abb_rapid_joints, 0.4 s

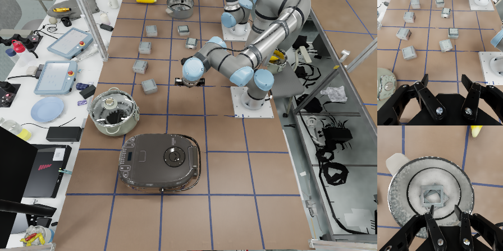R joints 45 -74 110 -127 -89 -51, 474 -656 89, 0 -1 -100, 11 -99 1, 61. L joints -47 -87 -105 -99 68 137, 426 452 256, 0 -50 -87, -100 -1 0, 88. Camera 469 1124 1033, -4 -48 -87, -100 0 5
T_ROB_R: MoveAbsJ [45.3,-74.1,109.9,-127.4,-89.2,-51.5], vmax, fine, tool0;
T_ROB_R: g_MoveTo 60.6;
T_ROB_L: MoveAbsJ [-47.1,-86.7,-105.0,-99.1,68.4,136.6], vmax, fine, tool0;
T_ROB_L: g_MoveTo 87.6;

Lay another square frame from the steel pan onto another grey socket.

T_ROB_R: MoveAbsJ [46.0,-70.9,110.9,-131.5,-89.2,-50.9], vmax, fine, tool0;
T_ROB_R: g_MoveTo 60.9;
